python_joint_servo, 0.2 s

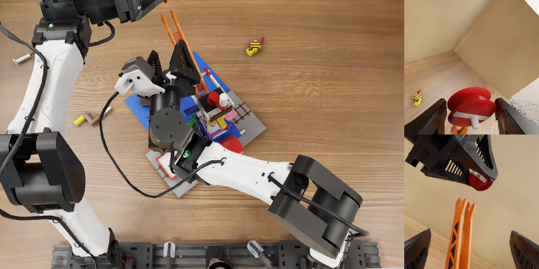R joints 58 111 70 54 59 -51, 388 93 311, 99 -3 11, -9 -76 64, 74. L joints 1 112 97 -1 74 -26, 492 104 358, 30 -95 -6, -71 -26 66, 43. Camera 29 21 890, 31 1 -95, -1 -100 -1
right.servo_j([1.009, 1.935, 1.213, 0.938, 1.027, -0.889])
right.gripper.move(0.074)
left.servo_j([0.024, 1.947, 1.692, -0.019, 1.292, -0.451])
left.gripper.move(0.043)

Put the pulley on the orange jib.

left.servo_j([0.037, 1.970, 1.559, 0.368, 1.382, -0.755])
left.gripper.move(0.000)
